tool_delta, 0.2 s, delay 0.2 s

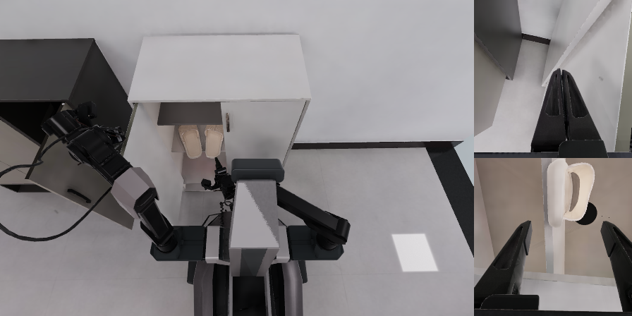R -100 1056 519, -37 12 92, 2 -99 13, 59. L -383 628 424, -4 65 76, 97 -17 19, 0. Camera 1080, 0 89 46, 100 0 0

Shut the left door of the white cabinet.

R500498499501500500501 L493502501498497497500
